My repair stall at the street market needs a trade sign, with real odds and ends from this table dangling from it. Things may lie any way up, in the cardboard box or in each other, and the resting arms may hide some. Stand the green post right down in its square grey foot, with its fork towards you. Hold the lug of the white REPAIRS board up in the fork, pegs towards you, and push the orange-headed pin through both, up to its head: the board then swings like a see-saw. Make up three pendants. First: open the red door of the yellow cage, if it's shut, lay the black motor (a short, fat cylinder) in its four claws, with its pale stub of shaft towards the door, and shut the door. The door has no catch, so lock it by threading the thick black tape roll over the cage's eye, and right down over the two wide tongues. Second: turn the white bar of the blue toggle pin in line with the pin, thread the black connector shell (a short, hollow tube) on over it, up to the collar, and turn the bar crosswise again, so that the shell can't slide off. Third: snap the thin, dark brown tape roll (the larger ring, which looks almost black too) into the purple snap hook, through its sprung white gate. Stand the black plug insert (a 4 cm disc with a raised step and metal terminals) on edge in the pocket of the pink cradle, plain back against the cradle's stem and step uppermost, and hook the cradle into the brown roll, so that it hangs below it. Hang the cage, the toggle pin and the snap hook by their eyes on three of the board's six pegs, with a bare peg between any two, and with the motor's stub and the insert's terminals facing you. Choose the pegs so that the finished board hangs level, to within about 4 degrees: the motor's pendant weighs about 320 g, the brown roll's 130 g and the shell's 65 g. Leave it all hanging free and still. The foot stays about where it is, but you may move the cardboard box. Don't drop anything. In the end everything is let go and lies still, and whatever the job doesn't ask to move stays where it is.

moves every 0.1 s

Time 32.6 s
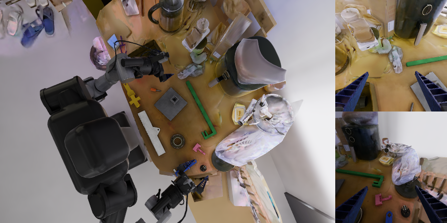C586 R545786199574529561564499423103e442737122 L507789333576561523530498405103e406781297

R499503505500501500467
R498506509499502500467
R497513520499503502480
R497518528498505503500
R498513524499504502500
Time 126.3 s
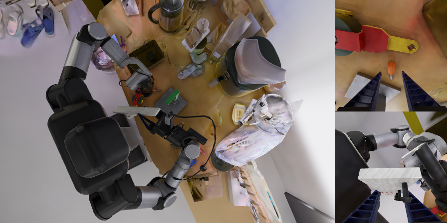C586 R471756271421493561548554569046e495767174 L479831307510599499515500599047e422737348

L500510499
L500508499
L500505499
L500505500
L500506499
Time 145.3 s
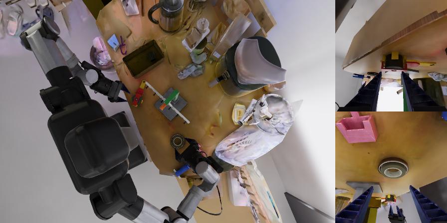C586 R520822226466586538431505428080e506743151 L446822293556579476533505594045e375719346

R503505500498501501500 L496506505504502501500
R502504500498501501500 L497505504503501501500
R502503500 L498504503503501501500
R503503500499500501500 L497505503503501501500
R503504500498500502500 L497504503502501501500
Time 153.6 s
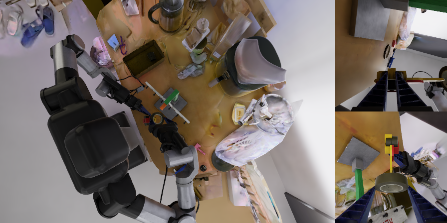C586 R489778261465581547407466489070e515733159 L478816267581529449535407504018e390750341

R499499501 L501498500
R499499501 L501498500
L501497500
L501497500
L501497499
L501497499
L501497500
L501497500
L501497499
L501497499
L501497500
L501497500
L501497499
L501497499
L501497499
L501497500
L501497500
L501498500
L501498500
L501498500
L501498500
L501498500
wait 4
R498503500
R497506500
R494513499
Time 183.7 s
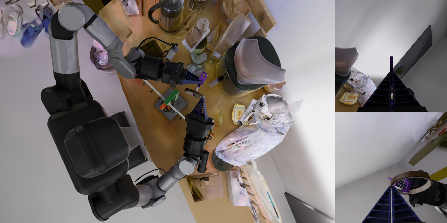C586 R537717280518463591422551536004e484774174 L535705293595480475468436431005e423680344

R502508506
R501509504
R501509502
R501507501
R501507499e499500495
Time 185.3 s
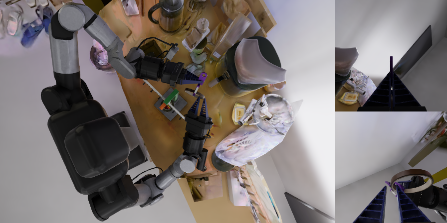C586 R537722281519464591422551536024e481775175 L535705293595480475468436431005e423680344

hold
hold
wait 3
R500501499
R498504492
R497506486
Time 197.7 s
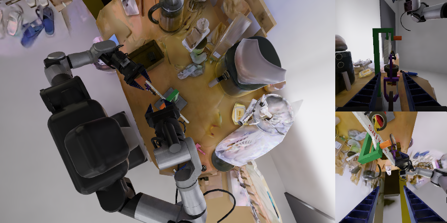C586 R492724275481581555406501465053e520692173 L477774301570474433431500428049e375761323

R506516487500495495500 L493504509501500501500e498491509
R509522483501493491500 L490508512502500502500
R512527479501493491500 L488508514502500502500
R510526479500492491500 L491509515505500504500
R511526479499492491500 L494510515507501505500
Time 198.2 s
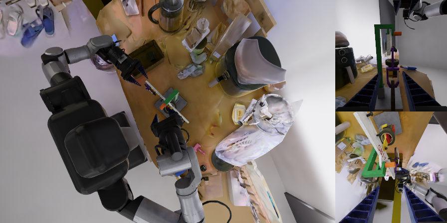C586 R497736266487584553413516453053e519697163 L473777307570481431430501429049e374756327

R510525480500491491500 L495510515508501506500
R511526479499491491500 L498510513509501507500e500479518
R511527479498491491500 L501511513511501507500e501477520
R510525480499492492500 L501511510510502507500
R510524480499492492500 L501511511511503508500
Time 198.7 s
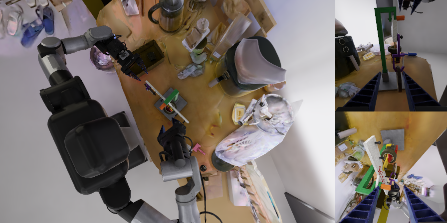C586 R503749255493587550426529439053e515701153 L473783314569503428428505431049e374747335

R511526479498491491500 L501511511511503508500
R510524481497491493500 L502509511510502507500
R510524481497491493500 L502510511511502507500
R511526479497490492500 L502511512512503508500
R509524480497491494500 L501510511510502507500
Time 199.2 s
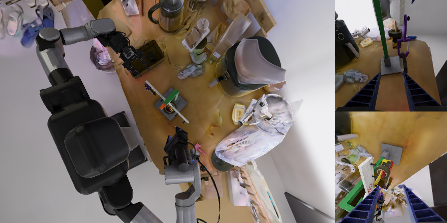C586 R509761245498590545444536426053e511702146 L474789320564527428424508435049e377738342

R509524481496491494500e495508491 L501510511510502507500
R511526480496490493500e495508492 L501512512512503508500
R508523482496491494500 L503509512511503506500
R509523482496490494500 L502510511510502507500
R510526480496488494500 L502512513511502508500
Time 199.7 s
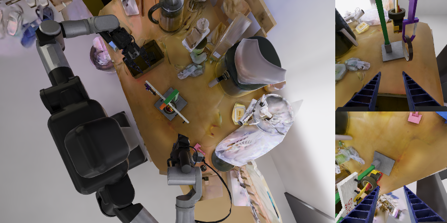C586 R514773235502592538464536414053e509705142 L475794327556549433420510440049e381730347

R509523482496491495500 L502509511510502507500
R510522482496491495500 L502509511510502507500
R511525480495489495500 L501511513512503508500
R510522482495492496500 L502509511510503507500
R509522482495490496500 L503509511510502507500
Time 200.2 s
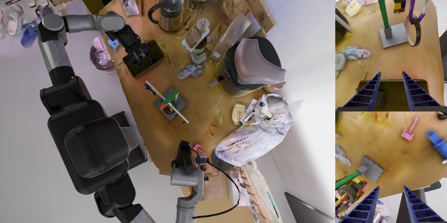C586 R519785225505595531485531406053e507707140 L475800333546568443417510446049e387724350

R510525480495487496500 L502512513512502509500
R508522483496491497500 L502509511510502507500
R508521484495491497500 L503509510510503507500
R510524481494487497500 L501513513512503509500
R508521484495490498500 L503508509509502506500
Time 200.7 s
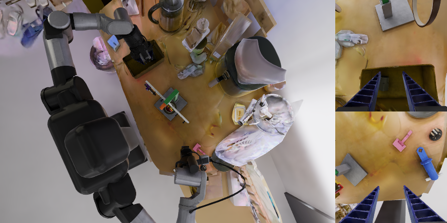C586 R524796216506597523508523403053e507710140 L476805340533584457414509451049e395722352

R509521483495491498500 L503510508509502507500
R510524481494487497500 L502514512512503509500
R507520484495491499500 L503510508509502506500
R507520485495490499500 L503511509509502507500
R510525481494486498500 L502515512512502510500
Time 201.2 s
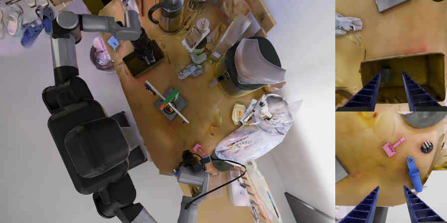C586 R529806208507599515529513405053e508714141 L477812346519595474411506455049e403724353

R506520484496491500500e499514500 L504510508509502507500
R506518485496492500500e499514501 L503510508508502506500
R509519486495489499500 L503513510510502507500
R507519486495490500500 L503513507509502507500
R504511492498495500500 L502507504505501504500e514498500
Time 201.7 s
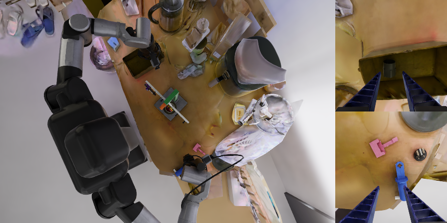C586 R533815200506599509546505411053e508720142 L479817350507599489409502459049e412729352

R503509493498496500500 L501506504504500503500e512496500
R503510492498494500500 L501506507506500503500
R503510492498495500500 L502507504505501504500
R503508494498497500500 L501506502503501503500
R502507496498497501500 L501505503503500502500
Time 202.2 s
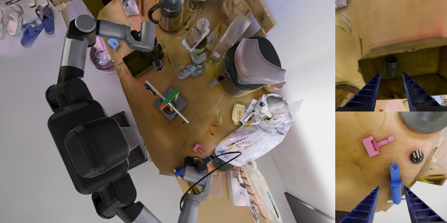C586 R534819197506600505553502415053e508721142 L480820353503600497408501460049e417728351

R502506496499497501500 L500505503503500502500
R501503499 L501503500e507495500
R500504499499499500500 L500503501501500502500e507493500
R500505497499498500500 L500502504503500502500
R501505497499497500500 L501504503503500502500
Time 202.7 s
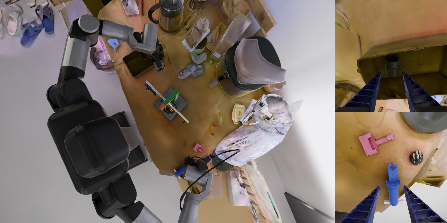C586 R535821195505600504557500418053e508722143 L480822354500600501408500460049e420728351

R502504498 L500503500
R500503499
hold
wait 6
R500507500 L500507500
R500514499 L500514500499501499500
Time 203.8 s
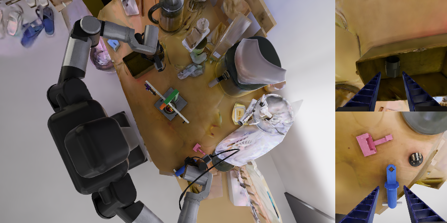C586 R536824195506600504557500418053e508724143 L480824354499600502408500461049e421729351

R499517499 L499517499
R499515499 L498515500
R499512500 L500513499499500499500
R500510499 L500510500
R500508500 L499508500
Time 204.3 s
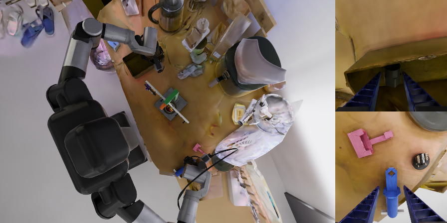C586 R535830195505600504557500418053e508728145 L480830354500600501408501461049e421732350

R500505499 L500506500
R500505500 L500505499
R501506500 L500505500
R500506500 L500506500
R500505500 L500507500
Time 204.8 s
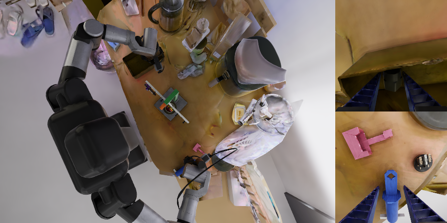C586 R536833195505600504557500418053e508729145 L480833354500600501408501461049e422733349

R500503500 L501504499
hold
hold
hold
hold
R500500500500500500460 L500500500499500500460
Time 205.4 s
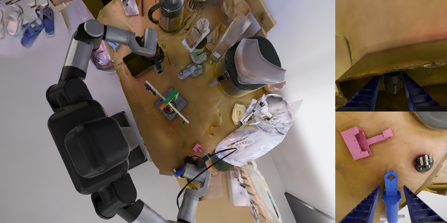C586 R536834195505600504557500418047e508730145 L480833354500600500408500461044e422734349

R500500500500500500460 L500500500499500500460
R500500500500500500460 L501500500500500500462
R500500500500500500477 L501500499500500500462
R500500500500500500477 L501500499500500500462
R500500500500500500477
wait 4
R500497500 L500496500
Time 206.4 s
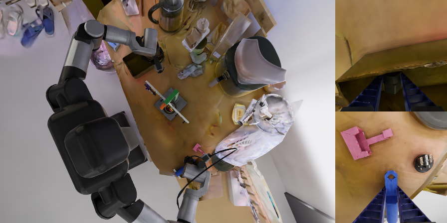C586 R536834195505600504557500418024e508729145 L480833354500600500408500461039e422734349

R500494500 L500492500
R499486500 L500482501
R498479500502500499490 L500474501
R496471501506500498490 L501466501
R493468501509501498490 L501462500
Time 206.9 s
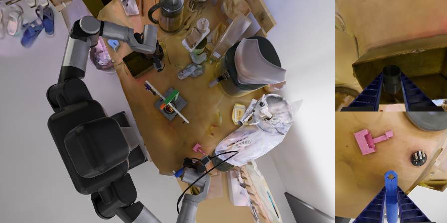C586 R534824194507599509557503418024e506722141 L480822354500600500408500461039e420728351

R493466506512500499490 L506460497497500497490
R493464512514498499490 L510460492495500495490
R499464520514496500490 L517459487492500492490e493475504
R503465527513495501490 L523460481489500489490e493477503
R509467533513495501490 L528460481489501487490
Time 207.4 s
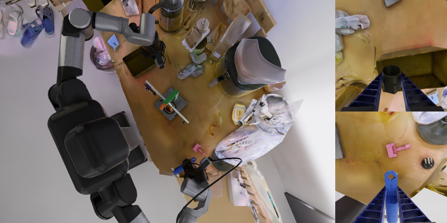C586 R532807204504594533562523425024e502710134 L488802346513598485408506461039e416717353

R513467535512494501490 L530459478489503486490
R514468536511494502490 L531458477490505485490
R514467537511493502490 L530458477490506485490
R514466536512493501490 L529459477490507486490
R513465535512493501490e509515510 L528460478491507486490
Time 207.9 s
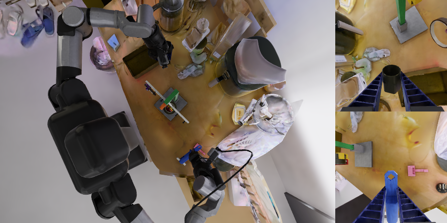C586 R538791222495586551569540440024e505712138 L503781333533587464408522468039e415714353

R511464533512493501490e508515510 L527460476491507486490
R510462533513493500490 L526460474490508486490
R510462529514493499490 L524460474490508486490
R509461528514493499490 L522461474490508486490
R508461525514494499490 L520461472490509487490
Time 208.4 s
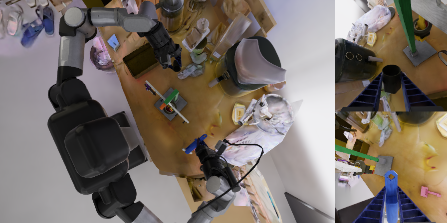C586 R542772237487571569576552461024e510718144 L515761318546568443411540477039e418716353

R508460524515494499490 L519462471490510488490
R508462520515494499490 L517461470490511489490
R508463518515495499490 L515461469490510489490
R508463516515495499490 L513461468490511489490
R507464515515495499490 L511462467490512490490
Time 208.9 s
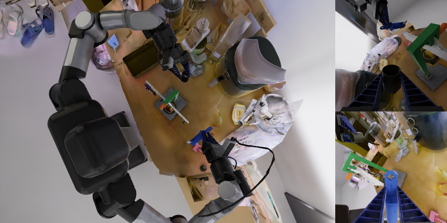C586 R545754247479551584580558485024e513722149 L523741301543547423417553486039e427720350

R507462514516496499490 L510462465489512490490
R507461513516497500490e505513514 L507463464490513491490
R506458513515498502490e506511516 L503465461491514492490e525496490
R505455514515498504490 L501465459492514492490e525493489
R503452514514498506490 L497470457494513493490
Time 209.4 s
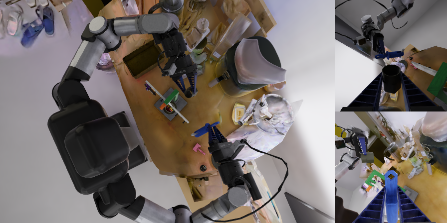C586 R548734254474526593578562505024e515726155 L525723281528527408423564495039e440721345

R502452515513499507490 L493471454495513494490
R500458513510501507490 L491477459497511495490
R499465511507501507490 L490481465499509495490
R498470509506500506490 L491485471499507496490
R499478507504500504490 L494490480499504498490e504491498
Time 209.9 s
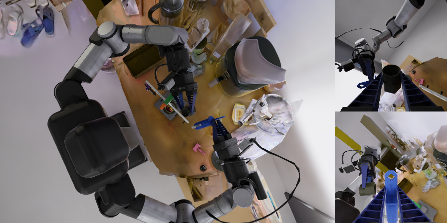C586 R548716260472509596570570514024e518726160 L520713262514521403428570505039e448720340

R499483505503501504490 L495493484500503499490e502490500
R498483505503501504490 L495495486502502498490
R497484505503500503490 L494494485501503498490
R498487504503499503490e502503506 L495496488
R498488504502500502490 L497497491500502499490
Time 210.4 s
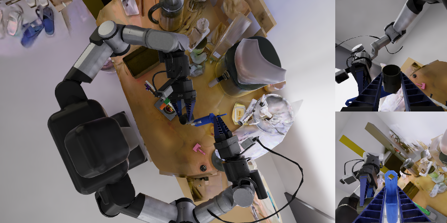C586 R548710262473503596566574516024e518726162 L518710255510521403430571508039e450717339

R499490502501500502490 L497497493
R498493501 L498498495
R499494501 L499498496
R499494501501500501490 L499498496501501499490
R499493502502500502490 L498498495
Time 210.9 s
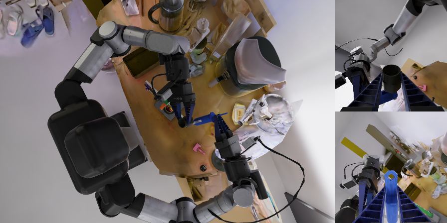C586 R548707263473502596564575517023e519726162 L517709253509522403431572510039e451717338

R498493502 L497499495
R498494501 L498499496
R499495501
R499496500
R499497500
